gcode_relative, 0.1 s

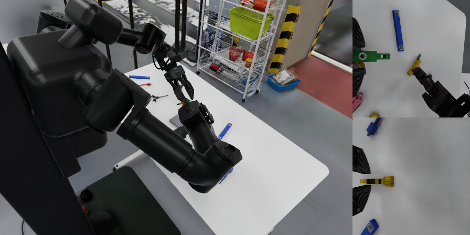R 444 -228 43, 42 -25 -87, 49 87 -1, 18. L 460 10 154, 9 -70 -71, -99 -14 1, 32. Camera -163 -689 924, 45 57 -69, 79 -61 1

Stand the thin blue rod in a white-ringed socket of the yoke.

T1 G91 G1 X-6.3 Y-5.6 Z4.0 A0.3 B1.1 C4.6 S30.5
T2 G91 G1 X-1.9 Y14.9 Z4.8 A-3.6 B-1.0 C-0.2 S72.0
